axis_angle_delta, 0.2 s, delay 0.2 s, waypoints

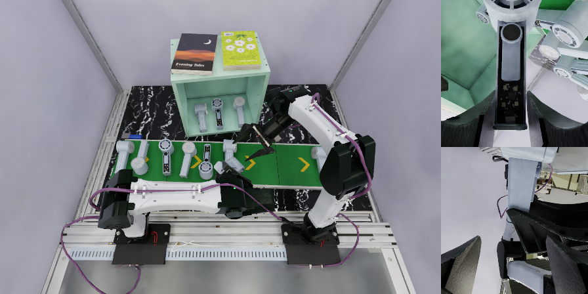R 228 -55 245, -34 70 -62, -81 -56 -18, 68. L 178 10 215, 75 0 -66, -51 62 -59, 30. Camera -117 8 853, 51 1 -86, 1 -100 -1

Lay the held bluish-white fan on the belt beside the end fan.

right position: -1.1 0.9 0.5; rotation: 0.42 0.80 0.44 2.6; gripper: 6.9
left position: -0.2 0.5 3.7; rotation: 0.75 -0.33 -0.58 10.2; gripper: 0.0
